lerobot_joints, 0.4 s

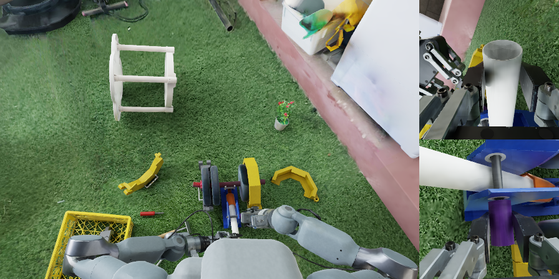R joints -45 37 -35 113 -8 -31 -33, 294 -76 162, 19 43 -88, 96 8 25, 23. L joints 39 -39 67 -98 41 -9 -20, 195 -54 190, 20 -93 -33, -51 19 -84, 30. Camera 63 58 1472, 43 2 -90, 3 -100 -1
{"right_j1.pos": -45.2, "right_j2.pos": 36.9, "right_j3.pos": -34.9, "right_j4.pos": 112.8, "right_j5.pos": -8.2, "right_j6.pos": -30.5, "right_j7.pos": -33.5, "right_grip.pos": 23, "left_j1.pos": 39.0, "left_j2.pos": -38.9, "left_j3.pos": 67.2, "left_j4.pos": -98.0, "left_j5.pos": 40.9, "left_j6.pos": -9.4, "left_j7.pos": -20.4, "left_grip.pos": 30}

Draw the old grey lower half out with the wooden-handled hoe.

{"right_j1.pos": -44.8, "right_j2.pos": 33.7, "right_j3.pos": -33.9, "right_j4.pos": 116.9, "right_j5.pos": -7.1, "right_j6.pos": -31.8, "right_j7.pos": -34.8, "right_grip.pos": 39, "left_j1.pos": 39.2, "left_j2.pos": -37.5, "left_j3.pos": 67.5, "left_j4.pos": -98.6, "left_j5.pos": 41.4, "left_j6.pos": -9.6, "left_j7.pos": -20.8, "left_grip.pos": 51}
